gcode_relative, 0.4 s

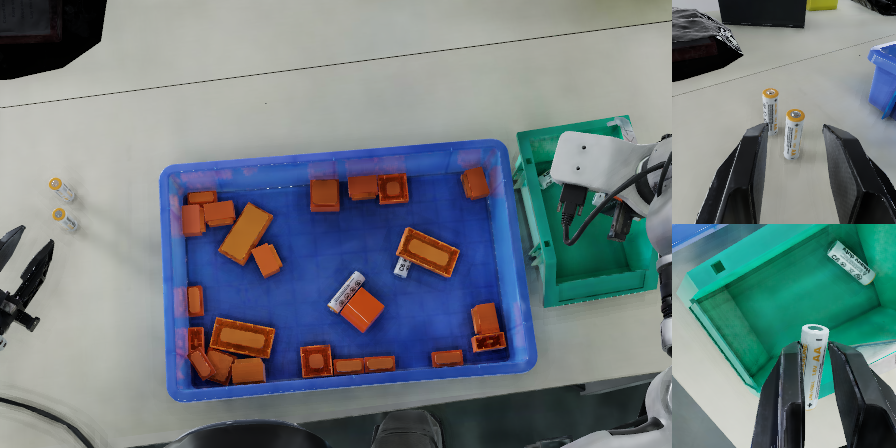R 292 -335 109, 14 10 -99, 92 -37 9, 14. L 314 248 71, 84 -50 -19, -51 -86 0, 29. Camera 75 -42 932, 26 -2 -97, -9 -100 0

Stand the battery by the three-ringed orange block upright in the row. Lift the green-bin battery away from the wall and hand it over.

T1 G91 G1 X0.0 Y0.0 Z0.0 A0.0 B0.0 C0.0 S0.0
T2 G91 G1 X-0.7 Y0.4 Z3.4 A0.0 B0.0 C0.0 S30.1
